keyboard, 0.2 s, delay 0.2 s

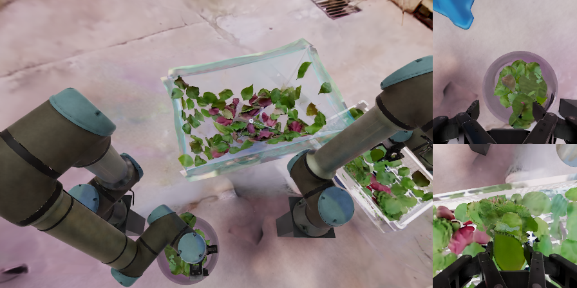R 770 981 449, -7 100 -5, -36 3 93, 54. L -53 991 34, 0 100 0, -100 0 -7, 85. Camera 1363, 1 89 45, 100 -2 0

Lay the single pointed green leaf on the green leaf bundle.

R> a7 f7 s9 e1 j2
